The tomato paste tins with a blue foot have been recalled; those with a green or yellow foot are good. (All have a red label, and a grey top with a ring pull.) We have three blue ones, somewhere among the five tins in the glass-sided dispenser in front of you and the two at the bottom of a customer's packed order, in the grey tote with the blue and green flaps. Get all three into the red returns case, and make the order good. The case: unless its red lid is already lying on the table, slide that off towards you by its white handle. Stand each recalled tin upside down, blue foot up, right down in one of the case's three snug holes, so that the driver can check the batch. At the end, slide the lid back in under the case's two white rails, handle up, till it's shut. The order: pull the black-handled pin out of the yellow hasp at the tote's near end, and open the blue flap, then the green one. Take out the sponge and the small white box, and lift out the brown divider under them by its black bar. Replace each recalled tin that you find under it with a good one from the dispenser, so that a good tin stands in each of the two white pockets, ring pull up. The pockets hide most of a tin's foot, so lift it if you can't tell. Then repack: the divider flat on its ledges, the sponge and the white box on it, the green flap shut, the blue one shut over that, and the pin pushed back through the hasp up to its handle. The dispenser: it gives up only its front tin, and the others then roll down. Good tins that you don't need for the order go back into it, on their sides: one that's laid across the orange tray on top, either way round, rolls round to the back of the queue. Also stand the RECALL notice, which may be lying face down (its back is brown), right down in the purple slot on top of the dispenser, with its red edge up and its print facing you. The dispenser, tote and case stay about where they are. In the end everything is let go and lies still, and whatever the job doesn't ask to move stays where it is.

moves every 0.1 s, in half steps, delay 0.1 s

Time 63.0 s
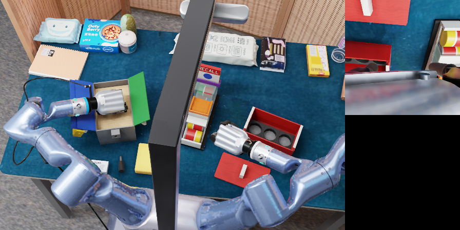C561 R547825408512591540404500529076e613739354 L444844448498599514599500515013e399756390

L500432500
L502420500
L502448500
L504484498
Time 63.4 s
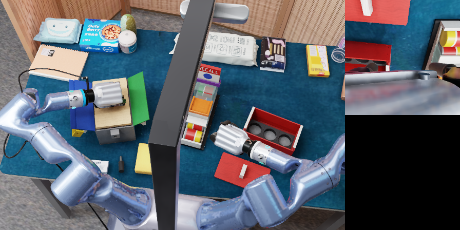C561 R547825408512591540404500529076e613739354 L443832448497599514599501515013e397745390

L504502498
hold
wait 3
L461474497500496504492
L423448495501492508492
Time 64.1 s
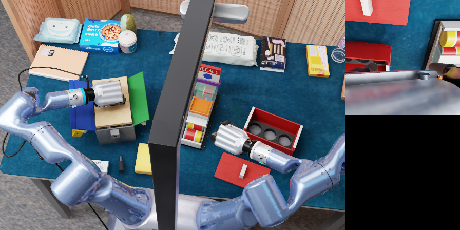C561 R547825408512591540404500529076e613739354 L442830448497599514599501515013e397742389

L401434496503490512492
L406438491501492512492
L418452488501492508492
L428464487501492508492
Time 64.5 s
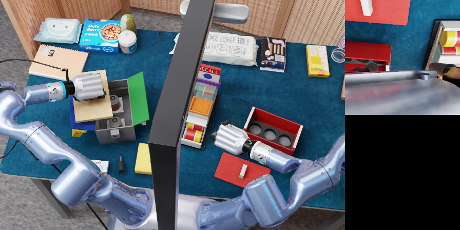C561 R547825408512591540404500529077e613739354 L425818447489598515597508521013e394732383

L436474486499492506492
L433478482499494504492
L431484476499494504492
L433486478499494506492
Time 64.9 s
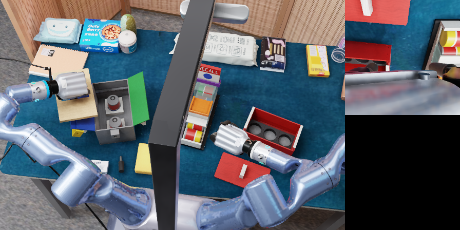C561 R547825408512591540404500529077e613739354 L412813444485598513596511526013e392729379

L436490474499492504492
L434496468498492502492
L435500466496492500492
L439512465496492500492
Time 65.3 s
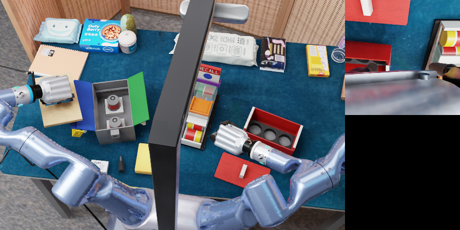C561 R547825408512591540404500529077e613739354 L399811438483598510594514531013e389729375

L441520461498492500492
L449522462498492498492
L457530463500490498492
L463542462500488496492
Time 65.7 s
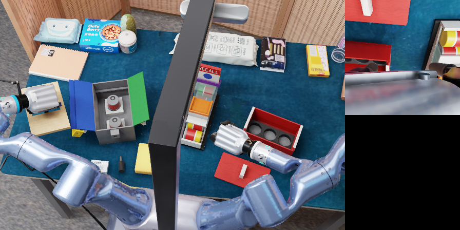C561 R547825408512591540404500529077e613739354 L389815431483598508593513535013e386735371

L474536469498490496492
L483542476502490498492
L489554475503488496492
L495552472499488494492
